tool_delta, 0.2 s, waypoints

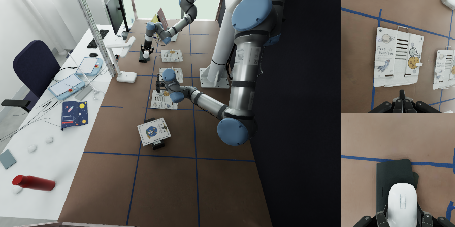R -271 967 1412, -28 96 0, 96 28 4, 60. L 5 856 748, 5 93 37, -5 -36 93, 0. Camera 1008, 0 84 55, 100 0 0

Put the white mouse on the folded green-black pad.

R498502512499499501459 L500499500500500500499
